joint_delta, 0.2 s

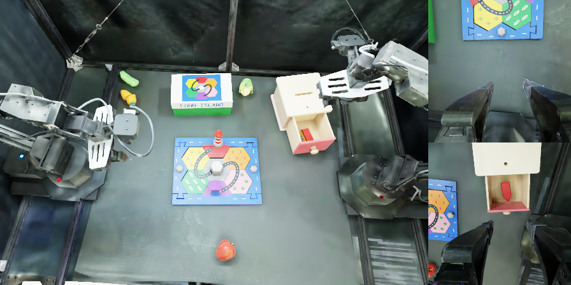R joints -29 -27 20 -9 90 51, 140 -275 270, 21 3 -98, 17 -99 0, 40. L joints -7 -43 42 7 67 -14, 0 249 210, 8 -41 -91, -99 -10 -4, 36. Camera -271 19 890, 41 1 -91, 5 -100 1

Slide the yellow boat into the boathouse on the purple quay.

R477496534518471483501 L500500500500500500501
